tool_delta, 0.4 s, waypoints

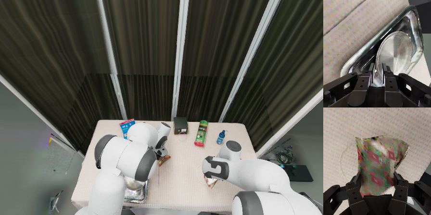R 350 1036 405, 1 100 0, 43 0 -90, 56. L -92 1097 467, -41 79 -46, -52 -61 -60, 15. Camera 1149, 1 74 67, 100 -2 0

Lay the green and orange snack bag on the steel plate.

R500500500500500500499 L499472434533502496552
